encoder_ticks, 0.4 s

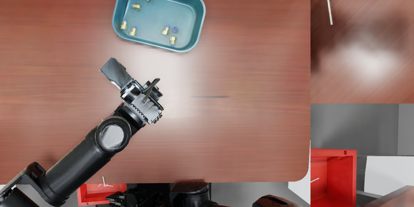R joints 5 -15 91 -60 8 -16 -3, -76 137 -61, -5 87 -49, 100 7 2, 4. L joints 0 13 -46 -95 98 -1 82, 268 12 14, 4 -4 -100, 70 -71 6, 0. Camera 301 -6 855, -7 -1 -100, -1 -100 1
2099,1873,3082,1366,2145,1868,2010,4,2047,2193,1519,967,3167,2034,2976,0

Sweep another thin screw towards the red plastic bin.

2099,1873,3082,1366,2145,1868,2010,0,2127,2270,1518,865,3161,1969,2967,0
